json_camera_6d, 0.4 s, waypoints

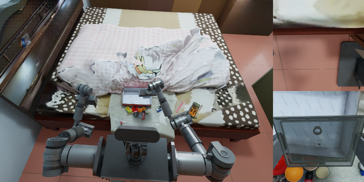R 90 42 1308, -4 23 97, 100 -5 5, 59. L -405 136 1272, 0 55 84, 100 5 -3, 80. Camera 1263, 2 -56 -83
{"right": {"position": [0.090, 0.042, 1.308], "rotation": [-0.060, -0.972, 0.228, 0.998, -0.050, 0.049], "gripper": 0.059}, "left": {"position": [-0.405, 0.136, 1.272], "rotation": [0.062, -0.835, 0.546, 0.998, 0.053, -0.032], "gripper": 0.080}}

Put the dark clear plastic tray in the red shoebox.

{"right": {"position": [0.075, 0.100, 1.406], "rotation": [-0.053, -0.972, 0.230, 0.998, -0.043, 0.048], "gripper": 0.053}, "left": {"position": [-0.405, 0.137, 1.273], "rotation": [0.061, -0.834, 0.548, 0.998, 0.052, -0.031], "gripper": 0.080}}
